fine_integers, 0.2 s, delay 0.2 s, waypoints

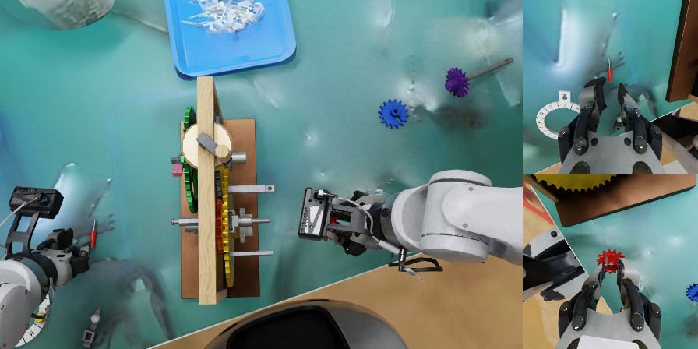R 272 -123 89, 19 48 -86, 88 -46 -7, 21. L 360 279 59, 30 -26 -92, -38 -92 14, 19. Camera 233 5 946, 17 -5 -98, -30 -96 0
27194,-12307,8915,-23574,-14000,-6023,2112,36011,27876,5869,28437,-5233,5139,1885

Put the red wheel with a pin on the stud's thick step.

27637,-10874,11915,-19840,-12202,-9742,0,35925,27941,5789,28427,-5253,5141,1949
